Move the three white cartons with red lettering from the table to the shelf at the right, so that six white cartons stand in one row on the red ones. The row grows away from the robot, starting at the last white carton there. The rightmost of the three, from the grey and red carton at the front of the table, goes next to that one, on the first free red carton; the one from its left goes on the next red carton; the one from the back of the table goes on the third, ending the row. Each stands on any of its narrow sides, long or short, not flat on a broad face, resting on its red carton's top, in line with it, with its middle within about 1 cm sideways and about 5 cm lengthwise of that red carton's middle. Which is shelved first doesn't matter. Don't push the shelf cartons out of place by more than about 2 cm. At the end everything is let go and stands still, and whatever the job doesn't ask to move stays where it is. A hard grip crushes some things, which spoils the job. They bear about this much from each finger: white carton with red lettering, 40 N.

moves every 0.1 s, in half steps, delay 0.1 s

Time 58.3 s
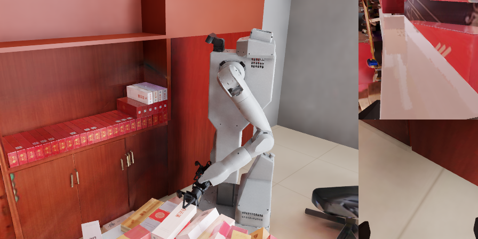C521 R536851840428567519526500597090e587709807 L507767607449529419515596525058e624697681 E500562

Re521506492 L497472497489502505487
Re521506492 L500478500491500505487
Re521506492 L499488502495500504487
Re521506492 L499492502497500503487e504500491
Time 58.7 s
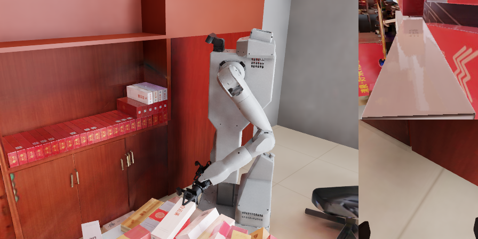C521 R536851840428567519526500597090e587709807 L507762606447523418512597520045e625696680 E500562

Re521506492 L497492503497500503487e505498486
Re521506492 L498488499496500501494
Re523506492 L496478501496502501494
Re521506492 L497468503495502504494
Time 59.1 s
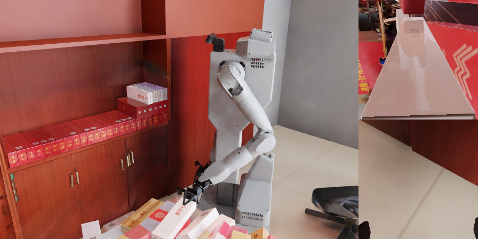C521 R536851840428567519526500597090e587709807 L507761607448523418511597520043e626695679 E500562

Re521506492 L497456503493502504504
Re521506492 L499452502493502504500
Re523506492 L497450505493502504500
Re521506492 L498450507491502505500
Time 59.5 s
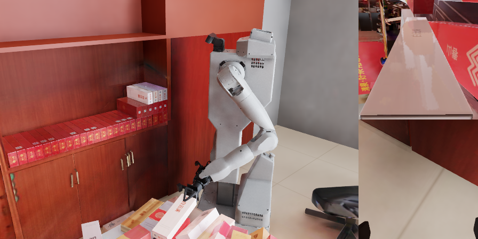C521 R536851840428567519526500597090e587709807 L508755607448522418510598520043e629693678 E500562

Re521506492 L500456506491500505500
Re521506492 L497460505493502504500
Re521506492 L497468505493502504500
Re521506492 L499474502492502502500e506502513
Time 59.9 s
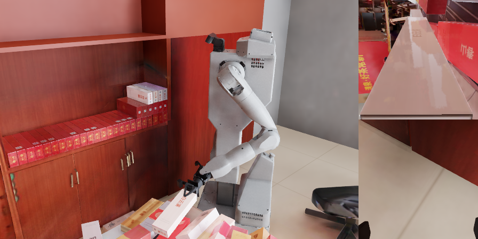C521 R536851840428567519526500597090e587709807 L508749608447520417509598518043e631692678 E500562

Re521506492 L496480501492500502500
Re521506492 L496484501495500504500
Re521506492 L495488504
Re521506492 L494488502
